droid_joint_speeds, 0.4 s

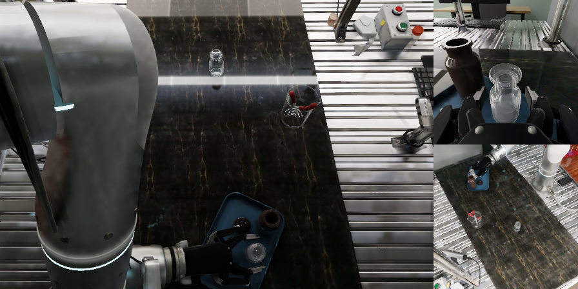R joints -31 -47 -39 124 112 1 -154, 465 -306 45, 93 13 -34, 14 -99 0, 61. Camera 374 -344 837, -1 37 -93, 100 0 -1

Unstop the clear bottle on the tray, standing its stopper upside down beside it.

[-0.15, -0.20, -0.03, -0.02, 0.07, -0.36, -0.09, 0.37]
